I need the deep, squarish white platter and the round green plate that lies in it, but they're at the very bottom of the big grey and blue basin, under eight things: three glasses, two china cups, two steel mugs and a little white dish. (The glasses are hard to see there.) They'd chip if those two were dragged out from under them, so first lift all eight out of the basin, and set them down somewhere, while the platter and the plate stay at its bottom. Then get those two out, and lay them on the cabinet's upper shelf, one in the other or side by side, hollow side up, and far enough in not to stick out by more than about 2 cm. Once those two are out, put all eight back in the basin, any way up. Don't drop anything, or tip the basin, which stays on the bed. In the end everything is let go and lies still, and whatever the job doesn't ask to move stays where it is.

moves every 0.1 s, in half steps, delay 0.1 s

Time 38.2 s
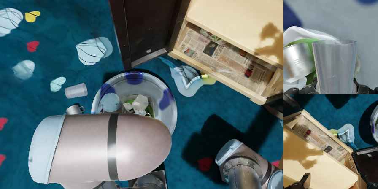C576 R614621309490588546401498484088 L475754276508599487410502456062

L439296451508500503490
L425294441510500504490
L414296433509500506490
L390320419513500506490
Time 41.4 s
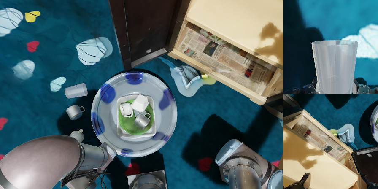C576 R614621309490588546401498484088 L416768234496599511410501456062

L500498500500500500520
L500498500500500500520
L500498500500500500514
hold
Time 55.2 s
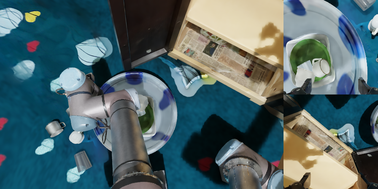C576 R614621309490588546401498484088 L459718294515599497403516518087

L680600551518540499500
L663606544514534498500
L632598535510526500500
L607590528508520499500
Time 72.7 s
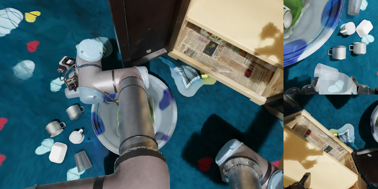C576 R614621309490588546401498484088 L425707312462592490424463447062

L303626560502476502490
L320654555502478500490
L340678548502480500490
L357696543500482500490
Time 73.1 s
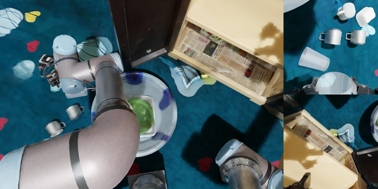C576 R614621309490588546401498484088 L401720320463592487430463439062

L372702539500484502490
L383702535500484502490
L400684530500488502490
L415666524500490502490
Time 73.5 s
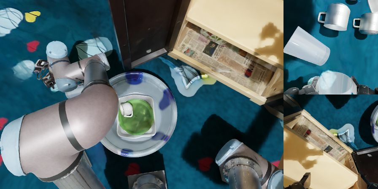C576 R614621309490588546401498484088 L385743326463592485435463434062

L440638516500492500490
L460614509
L477584504
L488562502
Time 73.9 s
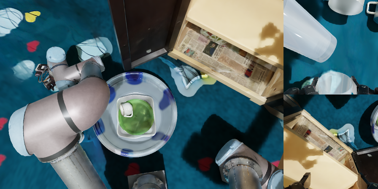C576 R614621309490588546401498484088 L377761328463592483437462432062

L494542499
L498526500
L498516500
L500510500
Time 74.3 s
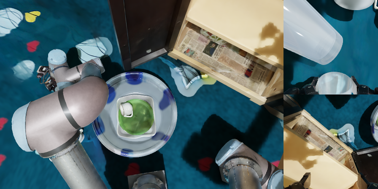C576 R614621309490588546401498484088 L376766328464592483437463432062

L500508500
L500506498
L500504498
hold
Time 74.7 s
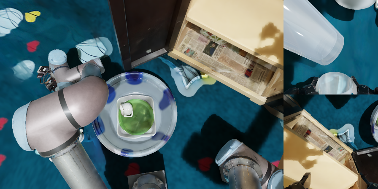C576 R614621309490588546401498484088 L376767328464592483437463431062

hold
hold
hold
L500500500500500500520
L500500500500500500520
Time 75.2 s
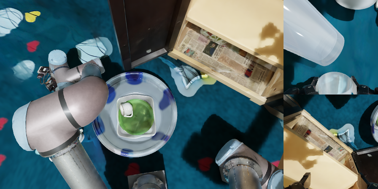C576 R614621309490588546401498484088 L376767328464592483438463431062

L500500500500500500520
L500500500500500500520
L500500500500500500514
hold
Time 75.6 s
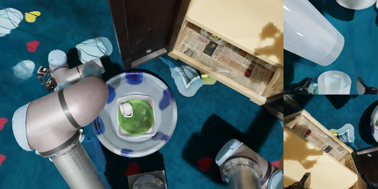C576 R614621309490588546401498484088 L376767328464592483438463431082

hold
L504488503
L510476504
L525440506
L541406509500502500500
L569366500498506498500
L589338489496510497500
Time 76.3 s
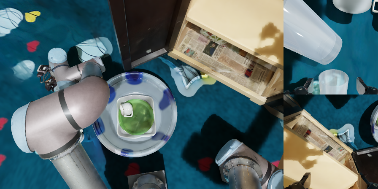C576 R614621309490588546401498484088 L378761329464592483437463432082

L607318478495512495500
L619308469493514495500
L639314461491518492500
L654322455491520490500
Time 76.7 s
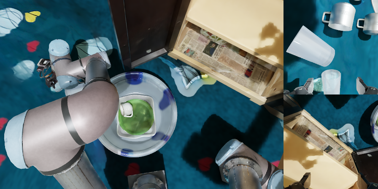C576 R614621309490588546401498484088 L390741327465592483434462435082

L675348448490522490500
L690372443490524488500
L705408437488528488500
L716436433488528488500
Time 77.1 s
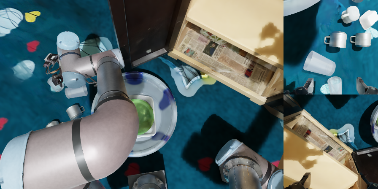C576 R614621309490588546401498484088 L410722321467593482427463443082

L723468430488530486500
L727490429488530486500
L727518429488530486500
L725538431488528488500
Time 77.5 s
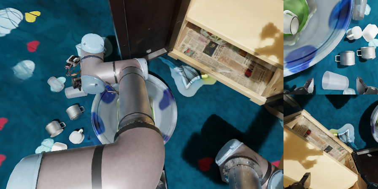C576 R614621309490588546401498484088 L437717314470594481418465454082

L712568432488526488500
L701590437490522490500
L678602445491520490500
L656608451493516493500
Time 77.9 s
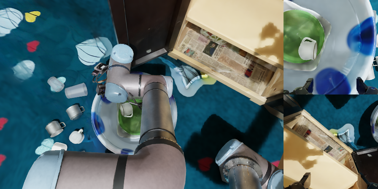C576 R614621309490588546401498484088 L463724306473594480412467465082

L623602458495512495500
L593592465497510495500
L559574474498506498500
L532558481
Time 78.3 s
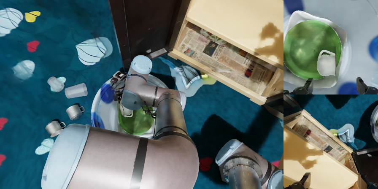C576 R614621309490588546401498484088 L479736301474594479410469471082

L515540486
L505524493
L503514494
L503506496
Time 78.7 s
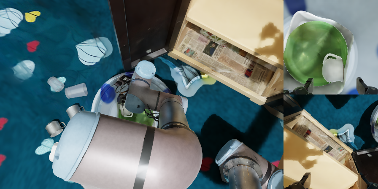C576 R614621309490588546401498484088 L482742299474594479409469472082

L502504498
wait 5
L496508497
L494518497
L487542492
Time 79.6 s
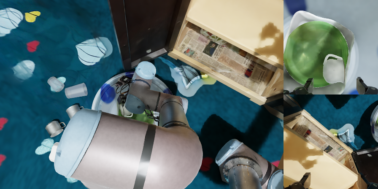C576 R614621309490588546401498484088 L482743299474594479409469472082

L482564487
L478576484
L475582482
L475582482
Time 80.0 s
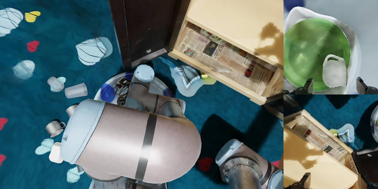C576 R614621309490588546401498484088 L481749297474594479409469472082

L477580482
L480566484
L484554489
L489534492
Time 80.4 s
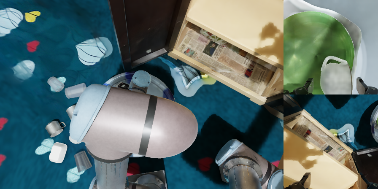C576 R614621309490588546401498484088 L478759295474594479409469472082

L493520495
L494510497500500500460
L496502499500500500460
L498498502500500500460
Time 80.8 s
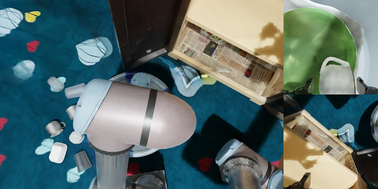C576 R614621309490588546401498484088 L477762295474594479409469472082

L500496502
L500496502500500500460
L500496502500500500460
L500496502500500500460
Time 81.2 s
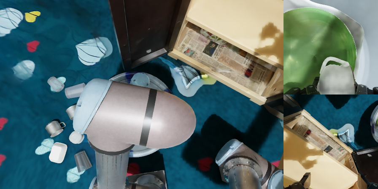C576 R614621309490588546401498484088 L477762294474594479409469472058

L500496502500500500460
L500496502
L502496502
hold
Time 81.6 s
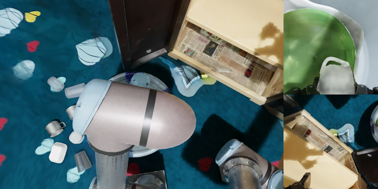C576 R614621309490588546401498484088 L477762294474594479409469473058

hold
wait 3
L500488500
L500474500
L500432500
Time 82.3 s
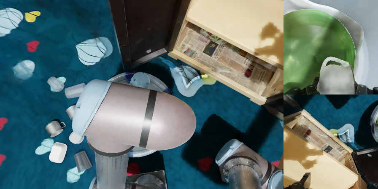C576 R614621309490588546401498484088 L477761295474594479409469472058

L500394500502500500490
L498346498508500501490
L498310498512500500490
L483288493518500501490
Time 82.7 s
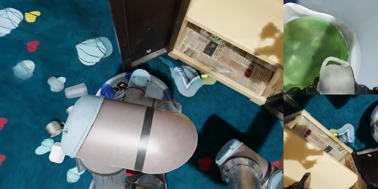C576 R614621309490588546401498484088 L477749295474595480409469472058

L469276489522500500490
L421298474528500501490
L378322463532500501490
L334372450536500500490
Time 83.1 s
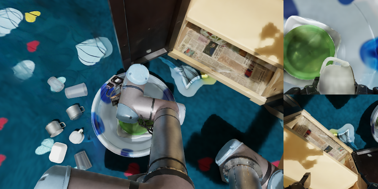C576 R614621309490588546401498484088 L473723295474596489409472469058

L303412440538500500490
L284448431538500500490
L274472421540500501490
L275486403540500501490
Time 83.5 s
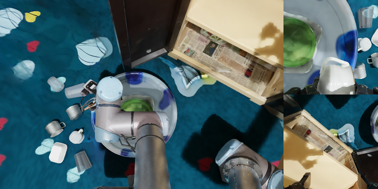C576 R614621309490588546401498484088 L451711289475597504409478465058

L280492388540500501490
L294496364540500501490
L307498346540500501490
L329508325540500501490
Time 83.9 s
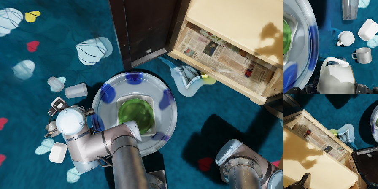C576 R614621309490588546401498484088 L425709276475595521409485462058

L346516310538500500490
L369542301539500498490
L388566297537502498490
L414602303533502499490
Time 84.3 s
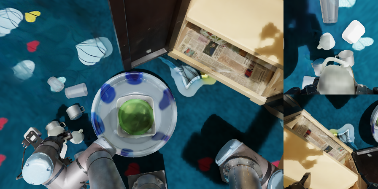C576 R614621309490588546401498484088 L405711255476590536409492460058

L433628310531502499490
L453654322527500498490
L466672332525500498490
L478680342523500498490
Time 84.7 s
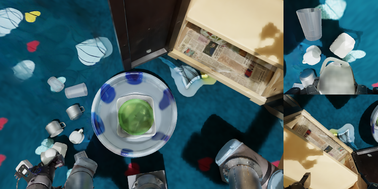C576 R614621309490588546401498484088 L396726232477585548408498460058

L485684351520500499490
L491668371518500499490
L494654390514500498490
L497628420510500500490
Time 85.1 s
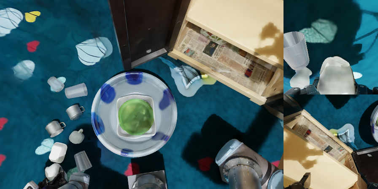C576 R614621309490588546401498484088 L393747214478581555408502460058

L501608447508500499490
L501580470
L503560484
L501538492
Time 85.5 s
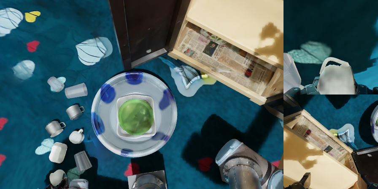C576 R614621309490588546401498484088 L392760207478579558408504460058

L503524496
L503514496
L502508498
L502504498
